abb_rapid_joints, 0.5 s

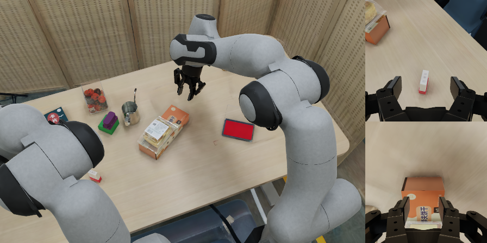R joints 7 32 2 -99 19 119 6, 612 -101 130, -20 27 -94, -81 -59 0, 40. L joints 14 25 12 -111 -27 94 112, 446 358 147, -37 -60 -71, -88 48 5, 65. Camera -148 153 1219, 50 -16 -85, -31 -95 0
T_ROB_R: MoveAbsJ [6.8,31.9,1.7,-98.6,19.2,119.4,5.6], vmax, fine, tool0;
T_ROB_R: g_MoveTo 39.6;
T_ROB_L: MoveAbsJ [13.9,25.1,12.5,-111.0,-26.6,93.7,111.9], vmax, fine, tool0;
T_ROB_L: g_MoveTo 64.7;

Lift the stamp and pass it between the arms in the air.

T_ROB_L: MoveAbsJ [15.2,35.4,10.6,-101.5,-25.4,89.7,117.8], vmax, fine, tool0;
